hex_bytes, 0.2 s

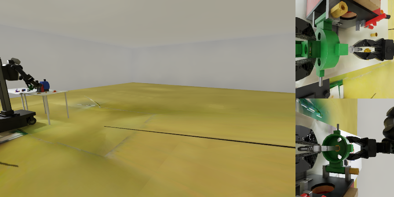R -2672 439 3247, -87 25 42, 44 0 90, 14. L -2801 437 3311, 63 71 -32, -44 0 -90, 38. Camera 562, 0 21 98, 100 0 0

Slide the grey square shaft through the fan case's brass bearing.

80A80882F800800800E08800800800800800800FFF
